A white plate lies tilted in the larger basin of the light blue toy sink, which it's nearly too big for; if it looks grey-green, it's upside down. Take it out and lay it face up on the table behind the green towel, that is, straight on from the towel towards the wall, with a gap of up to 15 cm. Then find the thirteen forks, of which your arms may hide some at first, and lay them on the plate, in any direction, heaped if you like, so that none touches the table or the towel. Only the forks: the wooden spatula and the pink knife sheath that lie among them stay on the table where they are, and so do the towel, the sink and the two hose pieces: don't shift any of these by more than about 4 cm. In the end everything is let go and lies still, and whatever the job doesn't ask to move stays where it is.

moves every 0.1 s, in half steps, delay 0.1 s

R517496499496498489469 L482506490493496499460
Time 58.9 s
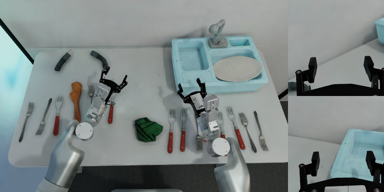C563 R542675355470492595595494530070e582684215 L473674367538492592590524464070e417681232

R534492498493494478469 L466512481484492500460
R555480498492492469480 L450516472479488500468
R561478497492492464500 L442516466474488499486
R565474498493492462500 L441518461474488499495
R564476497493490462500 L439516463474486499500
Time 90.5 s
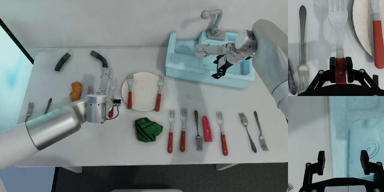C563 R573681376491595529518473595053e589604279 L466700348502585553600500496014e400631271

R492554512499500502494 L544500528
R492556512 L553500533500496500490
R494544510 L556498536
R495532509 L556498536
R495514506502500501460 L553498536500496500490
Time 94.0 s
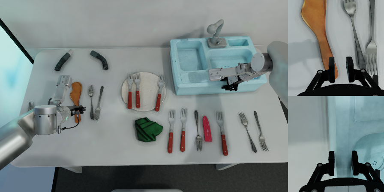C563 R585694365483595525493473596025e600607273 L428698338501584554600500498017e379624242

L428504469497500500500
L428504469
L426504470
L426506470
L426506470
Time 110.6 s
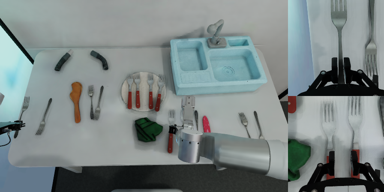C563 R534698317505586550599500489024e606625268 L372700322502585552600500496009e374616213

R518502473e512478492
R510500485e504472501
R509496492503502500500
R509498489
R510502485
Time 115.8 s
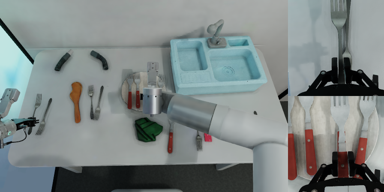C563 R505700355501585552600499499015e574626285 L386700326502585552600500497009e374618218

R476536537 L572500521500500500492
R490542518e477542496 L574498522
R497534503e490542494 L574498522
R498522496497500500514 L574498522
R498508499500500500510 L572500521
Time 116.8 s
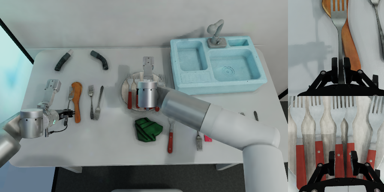C563 R502698358501585553600500499024e571631285 L420701336501586552600500498009e377626237

R523500438 L572498521e523532549
R521504436499502502500 L572498521e526534549
R524504436 L572504518
R524506436498502499500 L572506518
R526506437498504499500 L571502519
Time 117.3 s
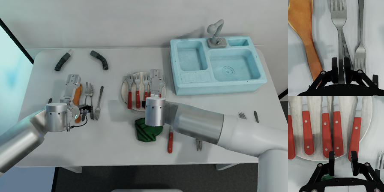C563 R509697342502585552600500496024e582631282 L438700341501585552600500498009e383632249

R524506436e532478491 L571502519
R526504437500502500500e531462495 L569500521500498500492
R527500441501502498500 L569502521
R526500440501502498500 L571502519
R527502439500502500500 L569502518
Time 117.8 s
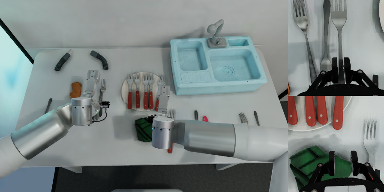C563 R515698326503585552600500493024e589626280 L455701346501585552600500499009e393637262

R527500441500502500500 L571502519
R529500440500504500500e511456496 L569502521
R524500442e506456500 L565502517
R516498466 L540500511
R514500472500500497500 L535500509e526484525
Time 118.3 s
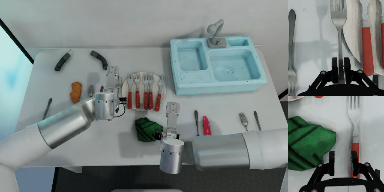C563 R521698311504585552600501490024e593618278 L472701350501585552600500498009e405639272

R514500469 L533502511e529480528
R512500468500502500500 L535500512
R513500476 L529500509
R509500487 L514502505
R506500490e495482503 L513500503
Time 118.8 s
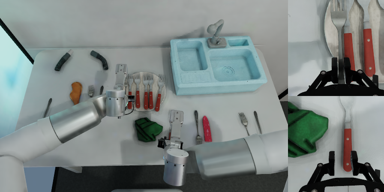C563 R523699305505585552599500489024e593615278 L479701352501585552600500498009e411637277

R506500490e492480503 L512502505e514482512
R505498488 L517502505e515480516
R503500487 L512498508
R503500487 L514500505
R506500487500502500500 L516502503
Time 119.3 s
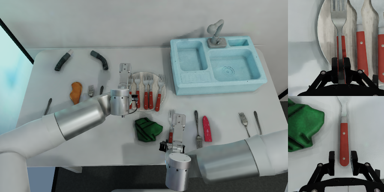C563 R525699302505585552599500489024e593612278 L482701353501585552600500499009e414635279

R504500493e492482503 L511502502
Re490482505 L503500500
L499500502e502490504
Le502490504
hold
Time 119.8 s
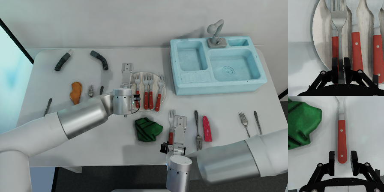C563 R526699300506585552599500488024e592610278 L484701354501585552600500499009e415634280

hold
hold
R502512510 L516502503
R504526520 L532502509
R508540531 L550502512500498500492
R508548533501502498500 L556502515
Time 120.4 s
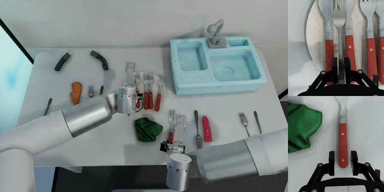C563 R526702303505585552599501488024e592611279 L488701355501585552600500499009e419634282

R507550525 L563502516
R505552515 L562500517
R502540507 L549514514
R502526501 L538530512
R500512500500502500476 L517534505
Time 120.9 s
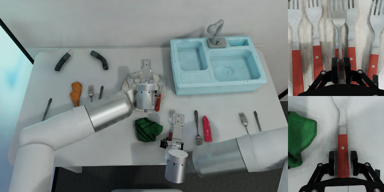C563 R526712308506585552599500488024e590617280 L503703359501585553600499500009e433635286

R503506500498502499476 L504530498
R502502501498500499484 L497516500502500501514
R500502500500500500484 L498506499502500501510
R501502498500500500484 L501502498500500500507
hold
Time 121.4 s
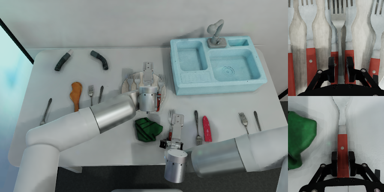C563 R526713308507585552599500487016e590617280 L504707360500585553600500500018e436637285

hold
hold
R499474504 L494470498
R495446509 L487438497
R489424519 L462442498
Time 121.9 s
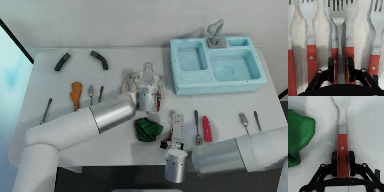C563 R527711307507586551599499487016e590616280 L503705358500585552600500500018e434637285

R487420521e522474487 L441466494
R491450516e518490489 L425492488
R493480508 L427494487500502500500
R499496502 L427496487
R500496500 L425498488
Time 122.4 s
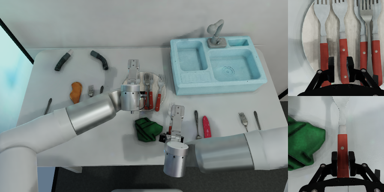C563 R525700310507585552599500487016e593612278 L488699356501585552600500499018e419633282

R499496502 L428498488
R499496502 L428498485500502500500
R500496503 L427500484
L425500485
L425500485500502503500
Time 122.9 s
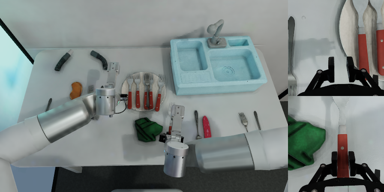C563 R525700310507585552599500487016e593612278 L470699352502585553600499498018e404631274

L425502485
L425502485
L427500487
L428500485500502500500
L427500484
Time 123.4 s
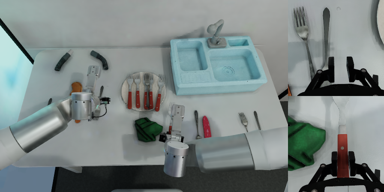C563 R525699310507585552599500487016e593612278 L452699349502585553600500497018e392629263

L424500484
L427500484
L427500484
L427500484500502500500
L424500484
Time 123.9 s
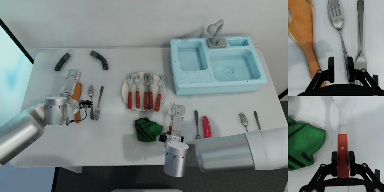C563 R525699310507585552599500487016e593612278 L434699345503585553600500495018e383626251

L424500484
L425500485
L425500485
L421500484499500502500
L421500484
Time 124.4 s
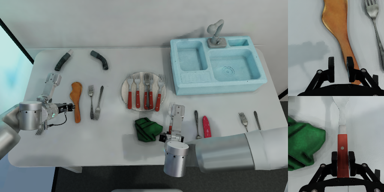C563 R525699310507585552599500487016e593612278 L417699341504585553600500494018e377623239

L422498485
L427498487
L453500490
L458500493500500500500
L461500493
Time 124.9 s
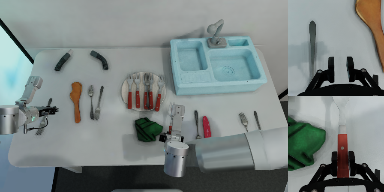C563 R525699310507585552599500487016e593612278 L402700338504585552600500493018e375621231

L454498492
L466498494
L480498496
L483500495
L481498497
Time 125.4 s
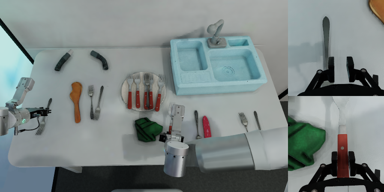C563 R525699310507585552599500487016e593612278 L395700337504585552600500493018e374621228

L479498497
L481498497
L481500497
L480500496
L484498497
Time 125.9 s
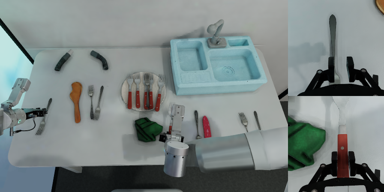C563 R525699310507585552599500487016e593612278 L391700336504585552600500493018e374620227

L491498498
L496498499
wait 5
R488500516500498503490 L499514510
R477500533 L500526521
R469500550500496503490 L505542531
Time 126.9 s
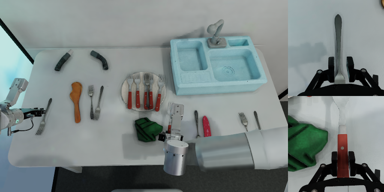C563 R524699312506585552599501488016e592612278 L389701337503585553600500493018e374621228

R460502555500494503490 L504550535
R460502561500496503490e478528513 L503556527
R459504559e477536511 L503556518
R460506558500498503490 L502544507
R457504558502496504490 L503528500
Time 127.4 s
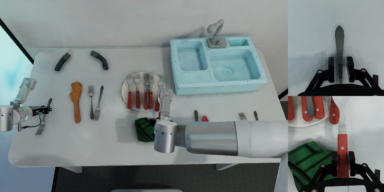C563 R514699327502585552600503492016e587617281 L389712344504585553600500493018e377624237

R459502559502496504490 L501514498500500500482
R460502558500496503490e471536509 L501510498500500500482
R460502558500496503490e472544508 L503508500500500500491
R458506557499496504490 L503506500500500500492
R458504557 L503476497499500502492
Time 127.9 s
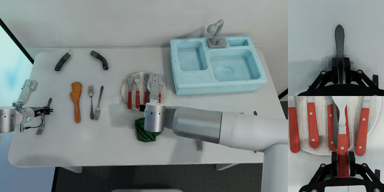C563 R504699342497585553600506497016e579623284 L389714344503585553600500493008e377625237

R461502556500498503490 L503446497
R475504534e477536502 L502450504
R483518525499498502490e484548497 L519452511504502498492
R479534521 L539450510501506498492
R484530518 L538450514
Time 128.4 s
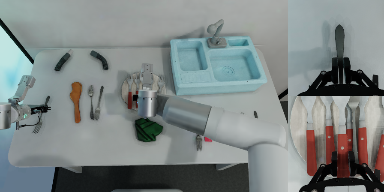C563 R497701353494585552600507500016e572628285 L391705343503585552600501492008e376623236

R491526508 L546472517501506498492
R499530502e497534492 L562490517500508500492
R500524497500498500514e501534493 L575494520500510500492
R497514495499500502508 L576496519500510500492
R504474498500500500506 L574498519501510498492
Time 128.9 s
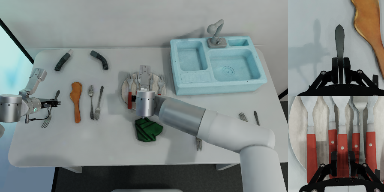C563 R495706355493585552600508500021e569634285 L404700347506585552599501487008e378623240

R507442498 L574498519501510498492e513520530
R506452502 L546498514500506500492e510518519
R527474497502500501492e531504492 L550502509500508500492
R553486485498500499492e553508485 L558504513500508500492
R567492481498502499495 L573502516501510498492
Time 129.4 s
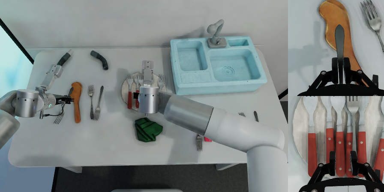C563 R499697354493585552600508501020e574631284 L418700351510585552598501480008e381626247

R567500481 L575500518501510498492
R568506480 L572500518500510500492
R568506480 L574500519498510499492
R568506480 L571500519500510500492
R568506480500500497500 L571498519501508498492
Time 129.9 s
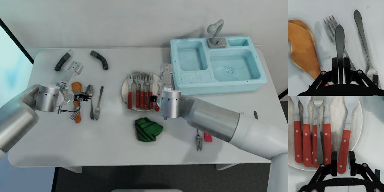C563 R516696349494585552600508500017e590631278 L436701355515585550596500471008e386628256

R569506478 L572498518501508498492
R567506479 L571498519500510500492
R568506480 L572498521500510500492
R568506480 L571498519500508500492
R571506480500500497500 L572498518500508500492
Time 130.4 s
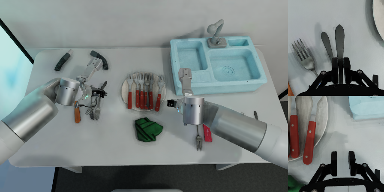C563 R533697344494585552600507500017e604629269 L453701360519585549593500464008e394630266

R571508480 L572498518500510500492
R569508478 L569500518500510500492
R569506478 L569500518501510498492
R569506478500502497500 L571500517501510498492
R568506480 L572500518500508500492
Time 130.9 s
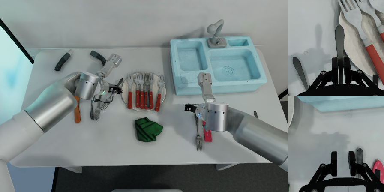C563 R550697340495585553600505500017e615626257 L470701364523585547590500456008e405632274

R567508479 L572500518500508500492
R571506480500500497500 L572500518500510500492
R572506478 L571500517500510500492
R569506478e525498447 L571498517500508500492
R569508478e522498447 L571498517500508500492
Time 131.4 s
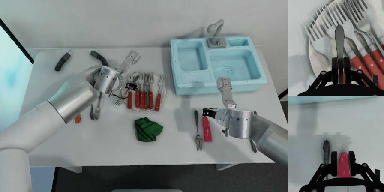C563 R567697335496585553600504501017e623623245 L488701369526585545586500450008e418632282

R568506480498502499500 L569500518500510500492
R569506478 L561500516500508500492
R568504480500500497500 L552500514500506500492
R571506480 L529500507
R569506478 L510500501
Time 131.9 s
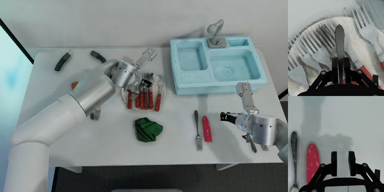C563 R584697331497585553600503501017e627621232 L503701372530585543583500444008e431631286

R572506478497504497500 L502500501
R572506478
R574506479
R575508478500502497500
R575508478
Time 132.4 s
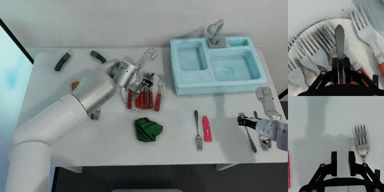C563 R600698326498585553600502501017e629617221 L503701373530585543583500444008e432631286

R567508479 Le500486503
R547506485 Le500486503
R539506486 L497498503
R537506488498500499500
R540506487
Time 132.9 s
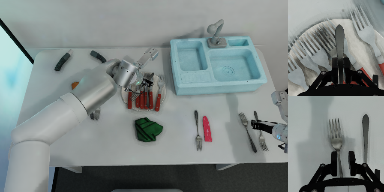C563 R613698323498585553600502501017e629615215 L503701373529585544583500444008e432629287

R532506488
R521506492
R517506493
R517506493
R521506492
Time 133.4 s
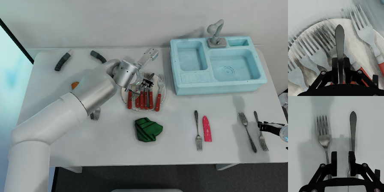C563 R618698321499585553600501500017e629615213 L503701373530585543583500444008e432629287

R518506492500500497500
R518506492
R517506493
R512504495
R507504495 Le499488502
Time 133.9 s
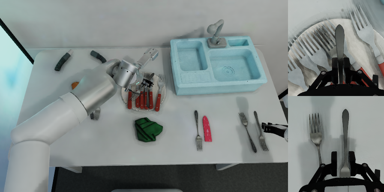C563 R622698320499585553600500501017e629614211 L503701373530585543583500444008e432629287

R503504497 Le499488502
R503504497
R503504497
R501504498
hold
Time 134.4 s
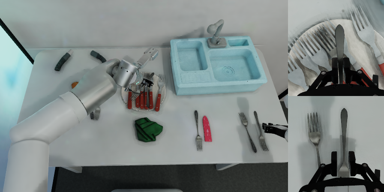C563 R622699320500585553600500500017e629614211 L503701373530585544583500444008e432628287

hold
hold
hold
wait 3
R502514507 L500510500
R502528515 L500522500
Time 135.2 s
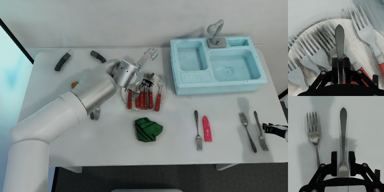C563 R623699320500585553600500500017e629615212 L503701373530585543583500444008e432628287

R500542521497502500500 L498526499
R500550527 L498526496
R499552520 L498514499500500500514
R499552510 L498508499500500500510
R499538502 L490478496500498500506
